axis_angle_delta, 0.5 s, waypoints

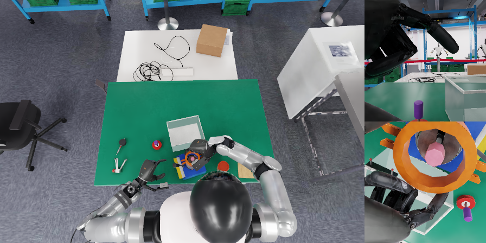R 318 -1 197, -36 24 -90, 57 82 -1, 82, tips 36 106 138, 48 172 148, 30 99 79, 7 105 80, -18 110 73. L 271 170 192, 47 -56 -68, -77 12 -62, 77, tips 91 -98 124, 94 -157 139, 48 -91 76, 27 -99 79, 11 -103 74. Camera 51 53 1287, 42 0 -91, -4 -100 -2

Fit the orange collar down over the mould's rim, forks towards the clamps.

right position: -0.2 0.0 -1.5; rotation: -0.71 0.04 -0.71 0.7; gripper: 3.8; thumb: 0.0 0.0 0.0; index: 0.0 0.0 0.0
left position: 0.0 0.0 0.0; gripper: 8.2; thumb: 0.0 -0.1 0.0; index: 0.0 0.0 0.0
